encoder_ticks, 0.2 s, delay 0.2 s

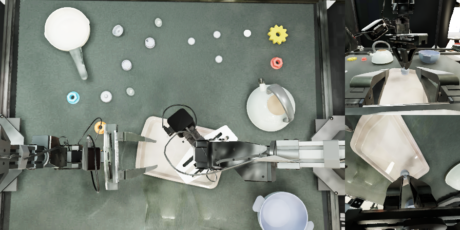R joints 0 15 16 -1 59 51, -6 -80 56, 0 0 -100, 64 -77 0, 8. L joints -2 27 59 -1 -90 1, 2 42 96, 1 -100 8, -100 -1 0, 51. Camera 7 17 856, 11 -3 -99, 0 -100 3
2053,2214,2228,2040,2720,2623,8,2028,2359,2723,2035,1026,2059,51

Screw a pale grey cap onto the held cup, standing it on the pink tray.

2054,2228,2238,2040,2696,2625,0,2028,2359,2723,2035,1026,2059,51
